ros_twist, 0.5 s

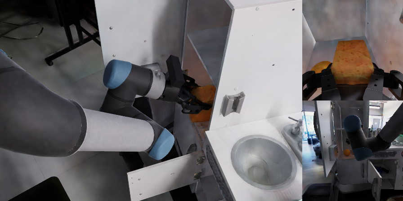R 778 213 113, 81 -34 -47, -42 -90 -7, 47. Camera 303 -251 807, 36 57 -74, 85 -53 0

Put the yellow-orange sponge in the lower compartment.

twist: {linear: {x: 0.051, y: -0.015, z: -0.026}, angular: {x: 0.00, y: -0.02, z: -0.03}}
gripper: {position: 0.008}
